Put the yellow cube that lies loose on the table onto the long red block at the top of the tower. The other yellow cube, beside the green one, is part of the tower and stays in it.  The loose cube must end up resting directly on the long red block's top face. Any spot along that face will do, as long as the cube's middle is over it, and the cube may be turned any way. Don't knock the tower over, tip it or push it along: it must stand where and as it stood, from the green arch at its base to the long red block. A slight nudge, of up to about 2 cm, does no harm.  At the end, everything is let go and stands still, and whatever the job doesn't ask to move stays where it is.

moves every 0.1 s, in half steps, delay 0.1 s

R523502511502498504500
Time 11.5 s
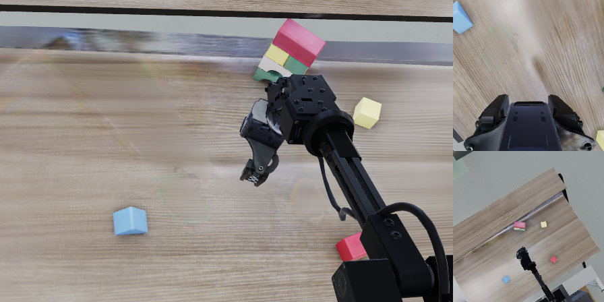C561 R548677335499600500465500406051

R545508521502498510500
R567510528503502512500
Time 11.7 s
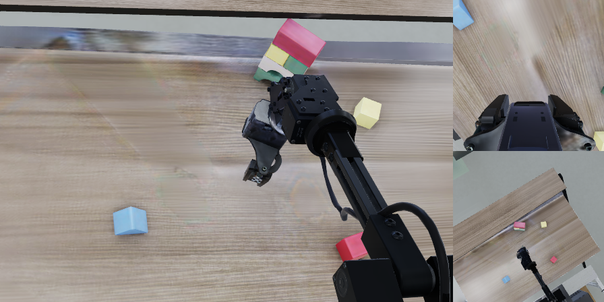C561 R550677336498600501469500405051

R577510532504506514500
R575514527502506513500
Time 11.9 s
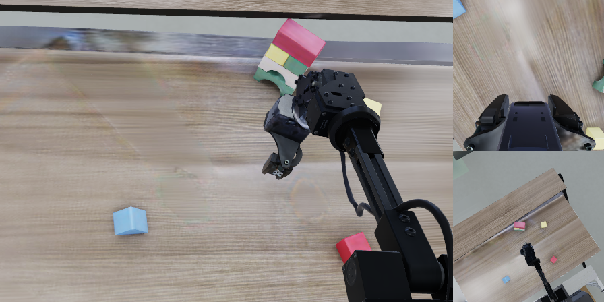C561 R556677338494600503471501404051

R575514527502504513500
R574514529502504514500
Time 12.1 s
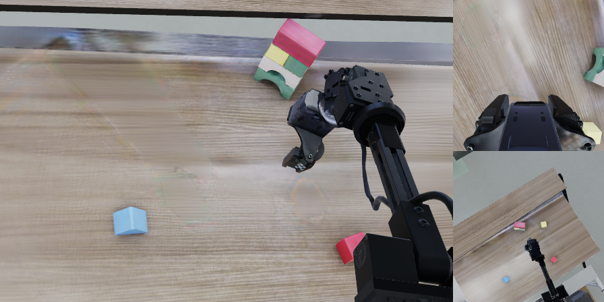C561 R562677342490599505472502404051

R568516523500504513500
R546516509497504508500
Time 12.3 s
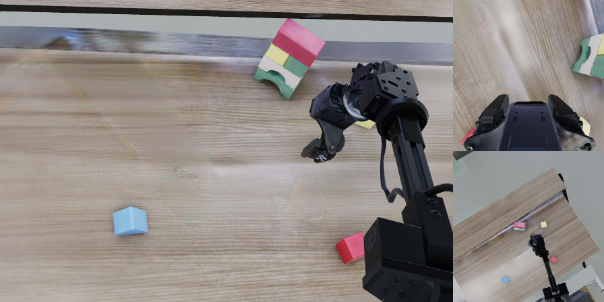C561 R569677346486599508472504404051

R537518504497504508500
R532518507495502509500
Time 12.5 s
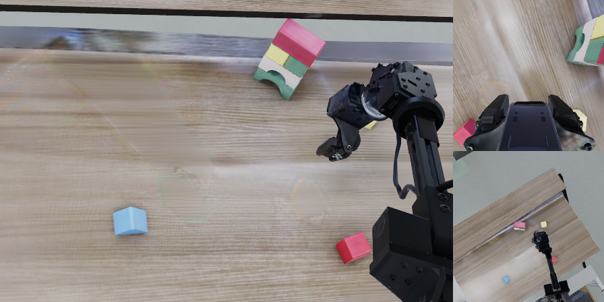C561 R573678347484598509472504404051

R530518508495502509500
R526518503497502508500
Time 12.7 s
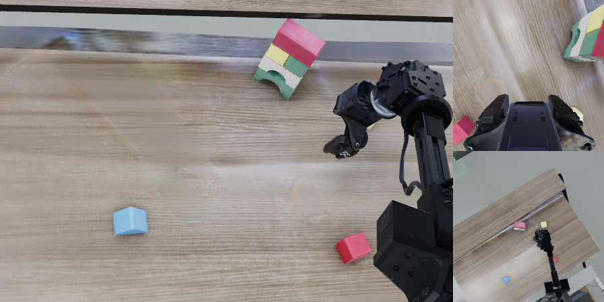C561 R576679348482598509472504404051

R522516500496502506500
R518512500496502506500
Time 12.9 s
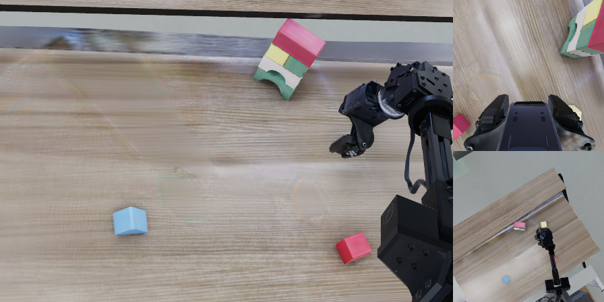C561 R578680349481598510472504404051

R515514499496502506500
R513512500496502506500
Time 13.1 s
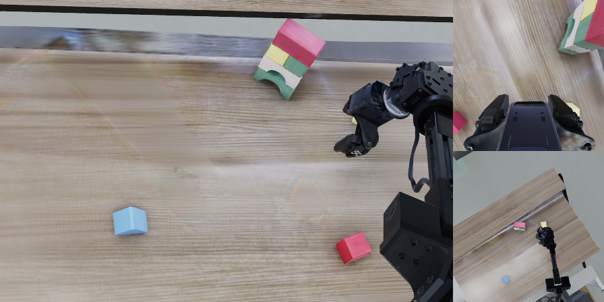C561 R580680350480597510472504404051

R514512502496502506500
R513512500496500506500
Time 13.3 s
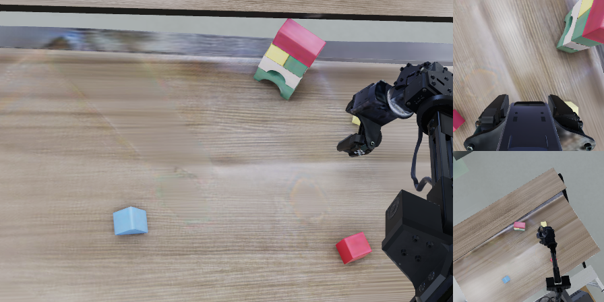C561 R581680350479597510472504404051

R507510497495500504500
R502510495495502504500
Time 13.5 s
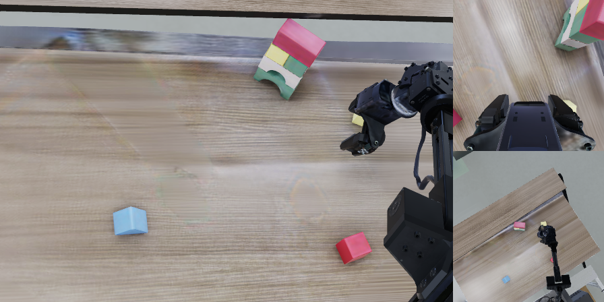C561 R582681351478597510473504404051

R500508496
R500508496
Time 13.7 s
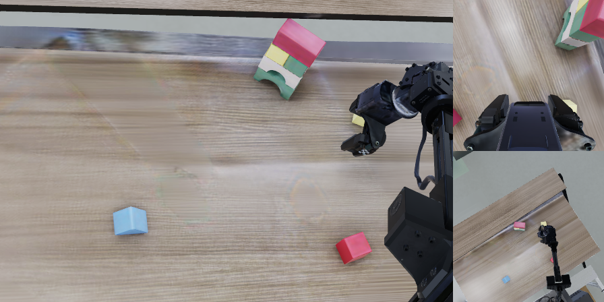C561 R582681351478597510473504404051

R501508493
R500506496
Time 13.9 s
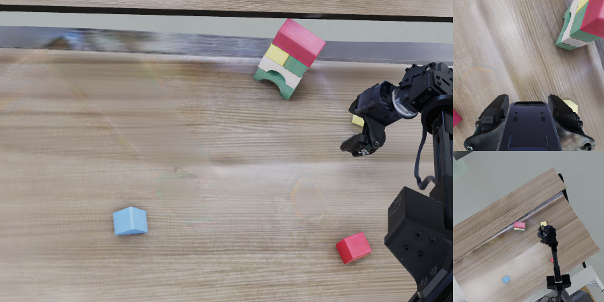C561 R582681351478597509472503404051

hold
hold
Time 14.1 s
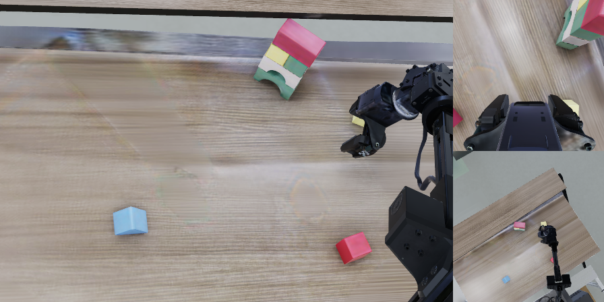C561 R582681350477597509472502404051

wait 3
R514502515
R529500533
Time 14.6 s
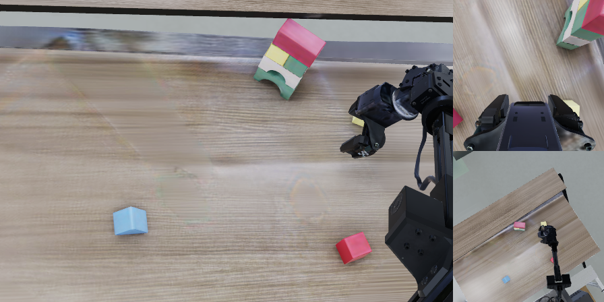C561 R582681351477597508472502404051

R540504547
R546510549
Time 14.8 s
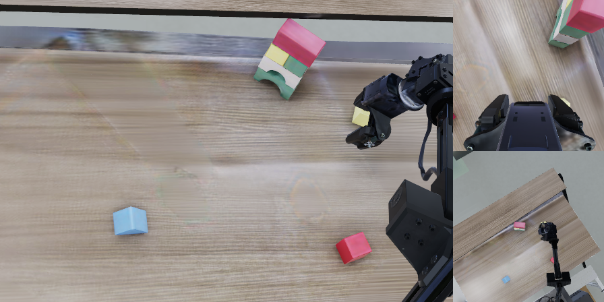C561 R585681355476597509472502404051

R542518542
R535524536
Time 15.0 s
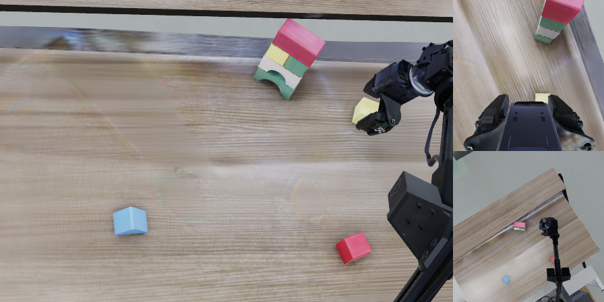C561 R589681360475596510473503404051

R521520521
R511530508
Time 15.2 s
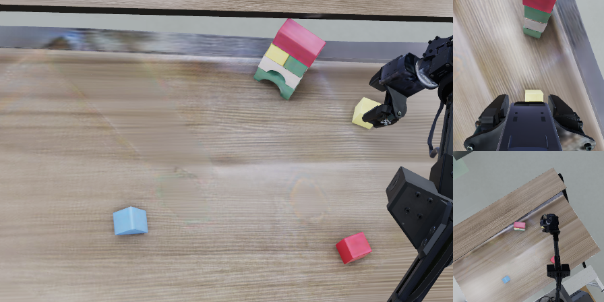C561 R592683363475596510473502404051

R506532504
R507524506
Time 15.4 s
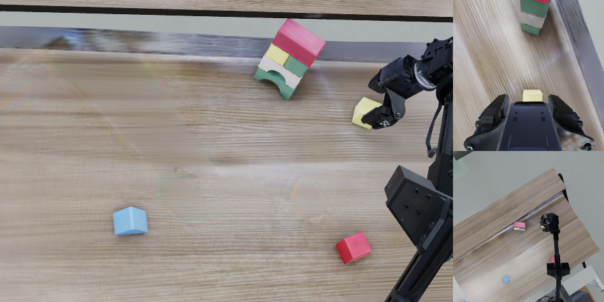C561 R592685364474596508473501404051

R507520506
R508518507
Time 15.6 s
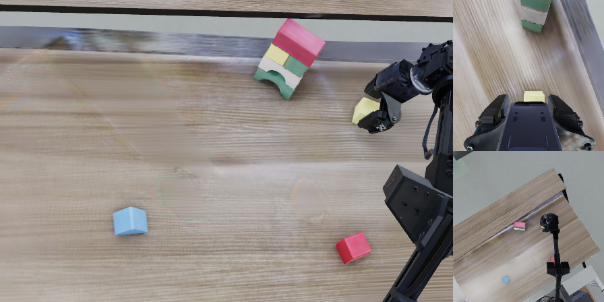C561 R592688363473596506472499404051

R507518506
R507516506505502496500
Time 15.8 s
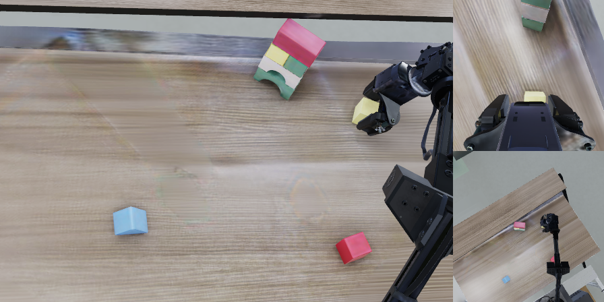C561 R592689363473596505473498404051

R506514508505502496500
R507516510506502495500
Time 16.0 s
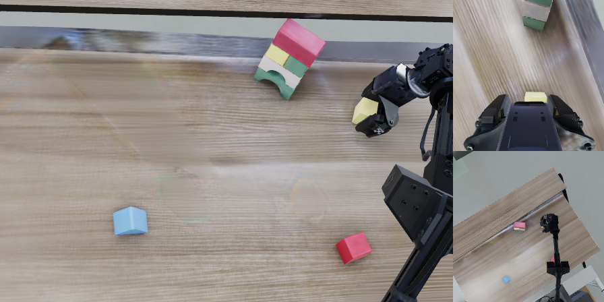C561 R592690363473596505473497404051

R509518509506502495500
R510514511506502495500
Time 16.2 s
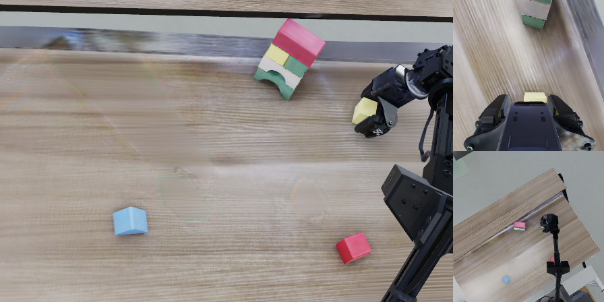C561 R592691363473596505473497404051

R509510509506502495467
R509508509506502495467
